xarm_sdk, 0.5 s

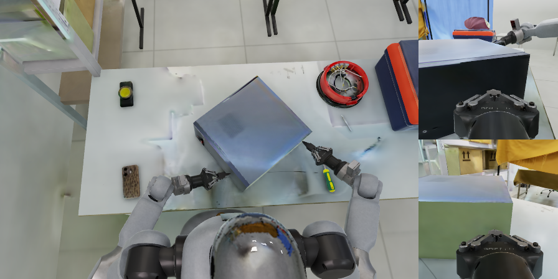R 401 -363 98, 74 59 -33, 62 -78 -1, 0. L 280 -22 92, 21 -94 -27, -98 -22 1, 0. Camera 65 59 1228, 31 -1 -95, -5 -100 -1
right.set_servo_cartesian([400.9, -362.6, 98.3, -179.1, -70.9, 37.5])
right.set_gripper_position(0)
left.set_servo_cartesian([279.5, -22.4, 92.0, 178.5, -74.4, -75.8])
left.set_gripper_position(0)

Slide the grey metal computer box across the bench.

right.set_servo_cartesian([413.9, -365.1, 102.9, -178.2, -71.0, 37.0])
left.set_servo_cartesian([284.3, -28.5, 95.9, 176.9, -74.5, -74.0])
